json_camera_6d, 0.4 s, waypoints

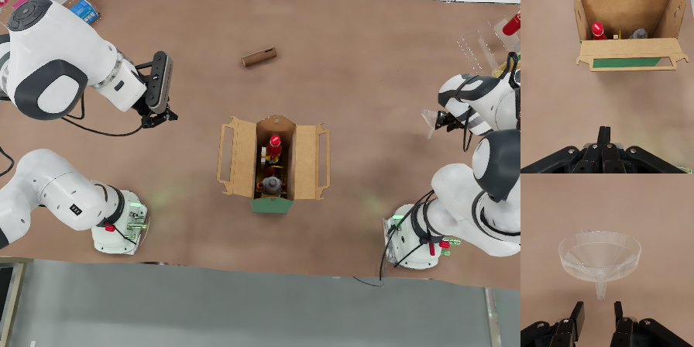R 663 -168 1101, 1 18 98, 98 20 -5, 38. L -223 -143 764, 34 26 90, -5 96 -26, 0. Camera 1114, 1 -26 -96
{"right": {"position": [0.663, -0.168, 1.101], "rotation": [0.204, -0.964, 0.170, 0.979, 0.199, -0.046], "gripper": 0.038}, "left": {"position": [-0.223, -0.143, 0.764], "rotation": [0.940, -0.037, -0.338, -0.055, 0.964, -0.260], "gripper": 0.000}}

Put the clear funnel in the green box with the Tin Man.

{"right": {"position": [0.661, -0.152, 1.180], "rotation": [0.246, -0.969, 0.033, 0.968, 0.244, -0.057], "gripper": 0.038}, "left": {"position": [-0.223, -0.143, 0.764], "rotation": [0.940, -0.038, -0.338, -0.055, 0.964, -0.260], "gripper": 0.000}}
